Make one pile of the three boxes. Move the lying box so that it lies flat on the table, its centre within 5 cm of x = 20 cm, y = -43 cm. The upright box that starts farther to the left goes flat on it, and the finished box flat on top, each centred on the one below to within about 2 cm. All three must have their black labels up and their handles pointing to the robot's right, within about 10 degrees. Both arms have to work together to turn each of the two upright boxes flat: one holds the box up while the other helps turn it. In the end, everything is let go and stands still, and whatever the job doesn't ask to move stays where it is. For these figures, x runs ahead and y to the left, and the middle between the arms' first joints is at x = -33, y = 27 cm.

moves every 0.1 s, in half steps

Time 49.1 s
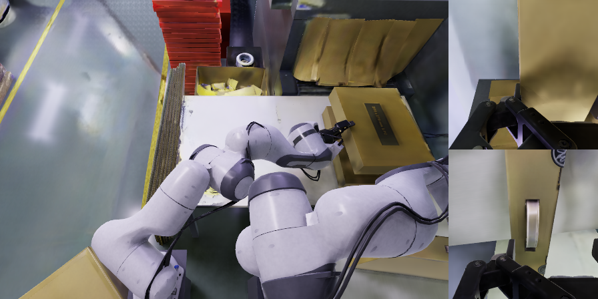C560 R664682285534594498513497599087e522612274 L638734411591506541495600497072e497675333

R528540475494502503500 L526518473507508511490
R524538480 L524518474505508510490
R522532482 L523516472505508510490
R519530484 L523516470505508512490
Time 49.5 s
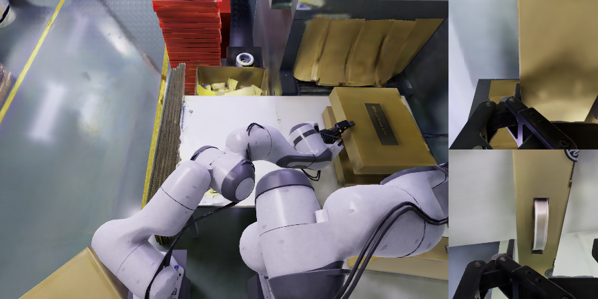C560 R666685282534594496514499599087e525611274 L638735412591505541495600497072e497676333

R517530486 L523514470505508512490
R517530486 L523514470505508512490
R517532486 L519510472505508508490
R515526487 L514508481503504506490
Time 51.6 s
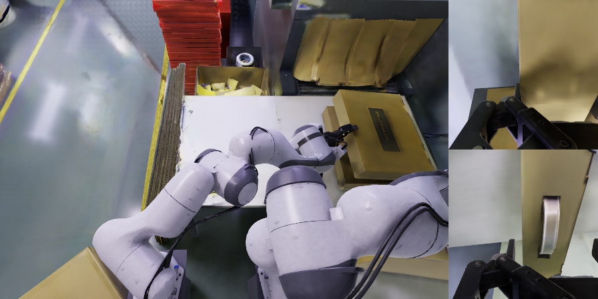C560 R669690280534594495514500599087e529610275 L641737408592509538490599500072e499678331

hold
hold
hold
L498496502
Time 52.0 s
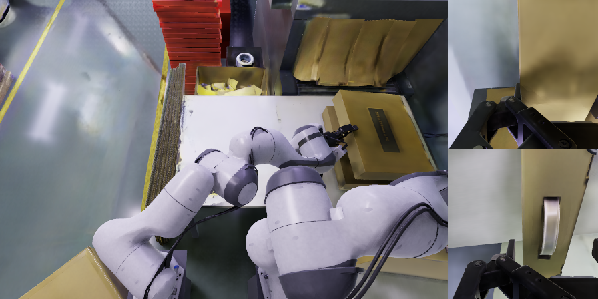C560 R668690280533594495514500599087e529610275 L641737408592509538490599500072e499678331

L498496502
hold
hold
hold
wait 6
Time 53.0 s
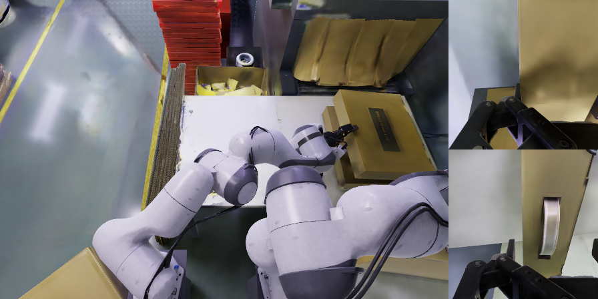C560 R668690280533594495514500599087e529610275 L641736408592509538490600500072e499678331

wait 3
R500510500 L494508501
R502520500 L488514501500502500490
R506534497 L486520501
R510548497 L486522503
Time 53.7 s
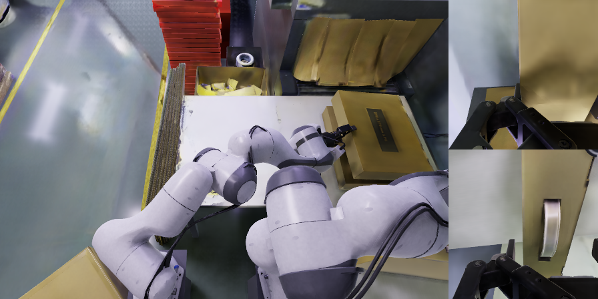C560 R668691280533594495514500599087e529610275 L640738408592509538491600499072e499677332

R516560498 L492520501
R522568498 L498516498
R524568498 L502512496502502500516
R524566496 L504510496502502500516
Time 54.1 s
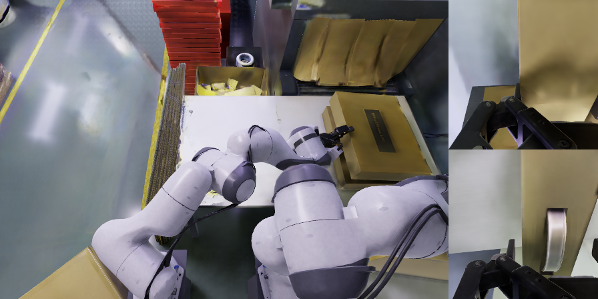C560 R670699280532595496514500599087e533609275 L639739409592508538492600499075e498677332

R522556496 L504510498502502502516
R520548496 L502518498501502508509
R516536496 L500530498500502520500
R512528497 L504536498501502528500
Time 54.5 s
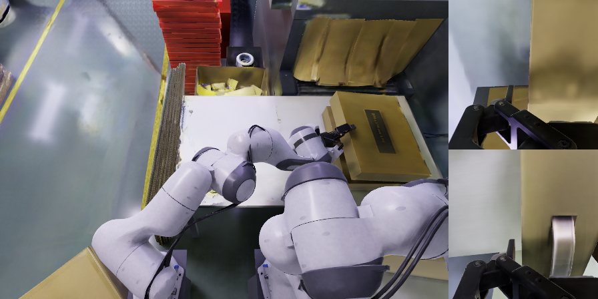C560 R671704280532595496514499599087e537607276 L639738408592508538492600500088e498677332

R510522497498500496460 L504538498499502536500
R508518497497500494460 L504538500500500542500
R508514499498500496460 L494540503500498544500
R506514499500500496460 L486542505502496542500
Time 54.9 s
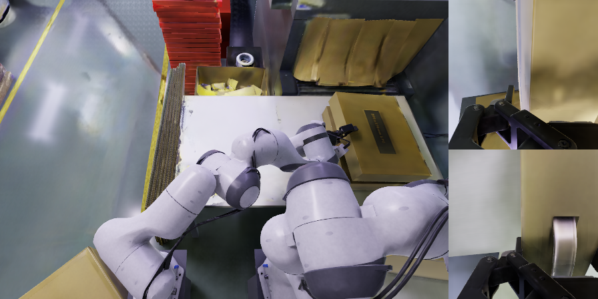C560 R672705279532595496513500599072e538607276 L640739407591522535476597500087e501677329

R506512499500500496460 L469542511503496532500
R504512500500500496460 L455542514502494522500
R504498500500500496460 L435536516502494516500
R504484500 L417530514501496514500
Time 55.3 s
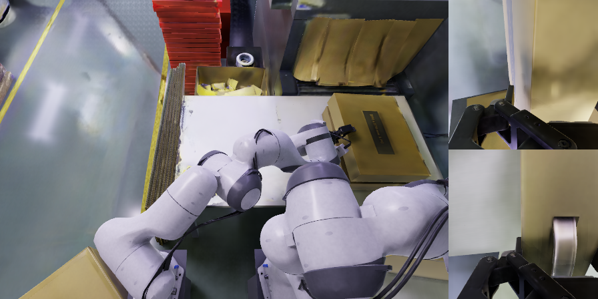C560 R672705279532595496513500599072e538607276 L637741408589528536470595500087e501675328

R504454500 L402510509503498512500
R504424500 L392492502503500512500
R504408500 L399488496503500512500
R506382499 L404488483501502512500
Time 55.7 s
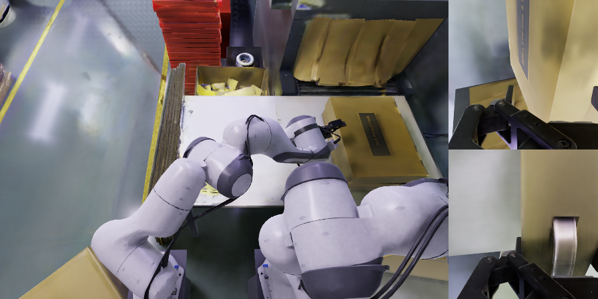C560 R671701279532595495514500599072e536608276 L626736412588528539470595500087e493663332

R506366501 L411492474499502512500
R506358503 L415494470499504512500
R505380506 L431502475499502510500
R505380508 L444502477499502510500
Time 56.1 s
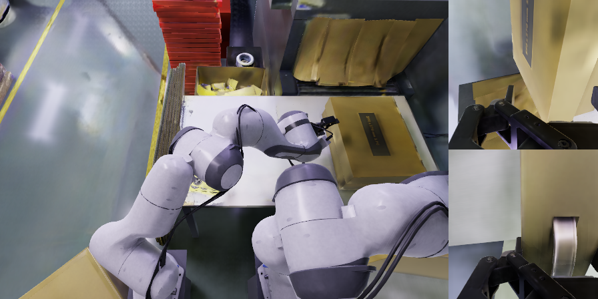C560 R672688278532594494515501599072e533609276 L616731411588529538469595500087e486652333

R503380508 L452504481499502508500
R503374510 L458502482499502508500
R503386512 L466508485499502508500
R503390512 L475514488499502508500
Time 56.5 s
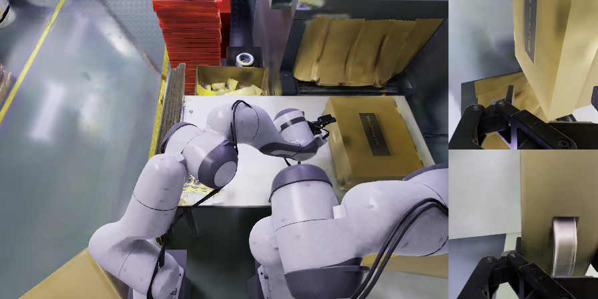C560 R672678278532594494515502599072e531609275 L612727410588529538468595500087e483647332

R501400514 L483522488499502508500
R501408514 L487528489499502508500
R500414516504496498490 L491530491499502506500
R500420516504496498490 L491530493499500506500
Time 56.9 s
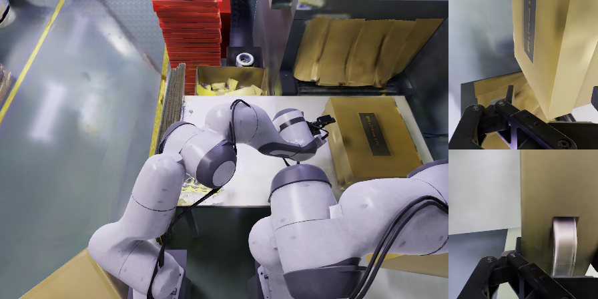C560 R672669277532594493515502599072e531609275 L611728409588530538467595500087e482645332

R500428516504496498490 L492524497
R500434518506496497490 L496518500
R500438518506496497490 L496512502
R500438518506496497490 L498508504
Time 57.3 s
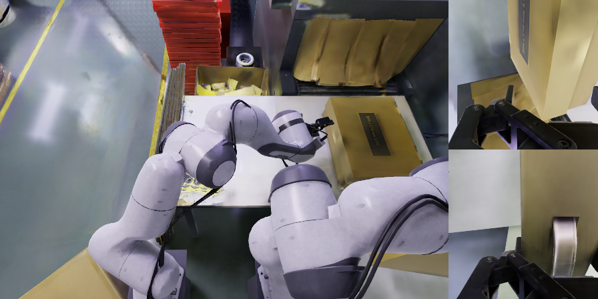C560 R672665277532594493515502599072e531609275 L610729408587531537466594500087e482645332

R502438518506496497490 L500506504
R502442518506496497490 L500506504
R502448520506496497490 L502504502
R502454520506496497490 L502504502
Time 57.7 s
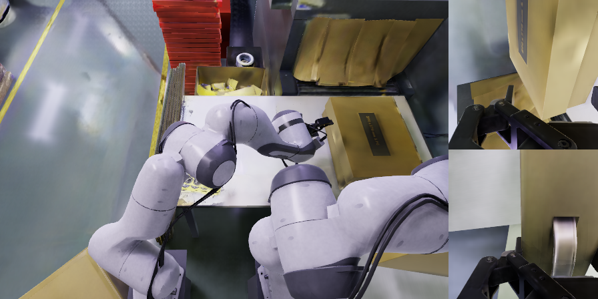C560 R672662277532594493515502599072e531609275 L609730408587532537466594500087e482645332

R502458520506496497490 L504504502
R502460520506496497490 L504502502
R502460520506496497490 L504500502
R502464518506496497490 L504498502
